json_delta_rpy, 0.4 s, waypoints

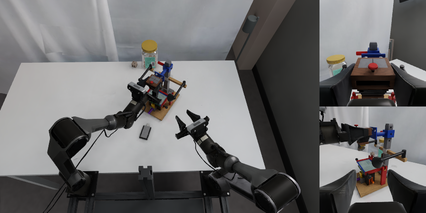R 248 -150 196, 85 51 -12, 52 -86 -1, 51. L 393 -20 243, 85 -53 3, -53 -85 0, 56. Camera -142 -38 951, 50 -1 -87, -1 -100 1

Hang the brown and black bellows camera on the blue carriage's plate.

{"right": {"grip": 0.52}, "left": {"position": {"x": 0.0, "y": -1.9, "z": -3.1}, "rotation": {"roll": 0.5, "pitch": 0.7, "yaw": -0.2}, "grip": 0.15}}
